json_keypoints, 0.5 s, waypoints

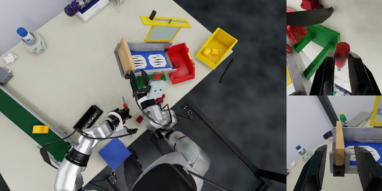R 332 -156 265, 95 -31 1, -27 -84 -47, 37. L 280 -54 129, 20 -58 -79, 31 80 -51, 16. Camera 136 -33 823, 21 -16 -96, -60 -80 0
{"right": {"points": [218.1, -118.3, 263.5, 339.8, -131.8, 278.1, 324.3, -179.7, 251.5]}, "left": {"points": [255.9, 15.9, 223.6, 285.0, -39.2, 119.6, 274.2, -67.8, 137.8]}}

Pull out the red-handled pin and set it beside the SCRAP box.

{"right": {"points": [217.7, -115.3, 260.7, 339.7, -128.3, 273.9, 323.6, -177.2, 247.1]}, "left": {"points": [271.5, 21.9, 175.4, 313.9, -3.2, 65.5, 306.5, -21.5, 68.6]}}
